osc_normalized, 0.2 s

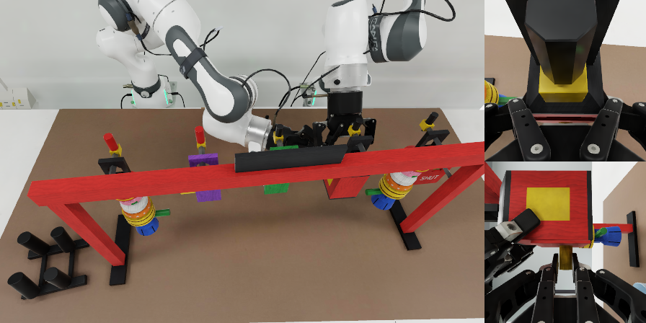R 592 208 269, 39 92 0, 1 -1 -100, 21. L 643 219 308, 65 6 -76, 8 -100 0, 67. Camera 1047 -42 876, -58 3 -81, 3 100 2

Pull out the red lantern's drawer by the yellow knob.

[0.000, 0.000, 0.005, 0.008, 0.004, 0.001, 1.00, 0.004, 0.002, -0.003, 0.000, 0.000, 0.000, 0.40]
